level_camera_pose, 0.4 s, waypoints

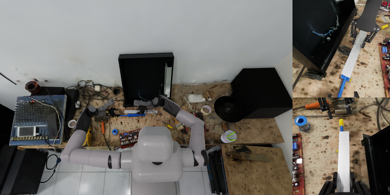R -93 1225 552, -66 75 4, 2 -3 100, 26. L -268 1215 538, 63 72 30, 43 0 -90, 49. Camera 1345, -1 87 49, 100 2 0
R477806388434575504502497600026 L433804384563572530543500410049

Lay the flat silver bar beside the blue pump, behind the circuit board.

R460832372435576496494500600000 L433804384563572530542500409050
